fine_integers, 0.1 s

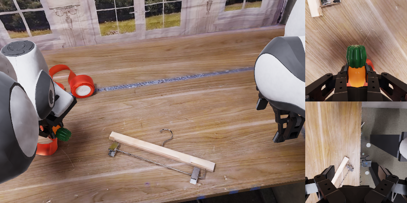R 320 -253 305, -3 0 -100, -100 0 3, 85. L 534 273 106, 2 1 -100, -79 61 -1, 28. Camera -16 77 860, 62 -12 -78, -18 -98 0
31956,-25346,30539,22057,-22120,-288,8495,53392,27277,10648,-13681,28000,-66,2756

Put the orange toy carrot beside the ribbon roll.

31951,-25346,30534,22057,-22118,-290,8495,58679,24883,9725,-13790,28223,-10,11
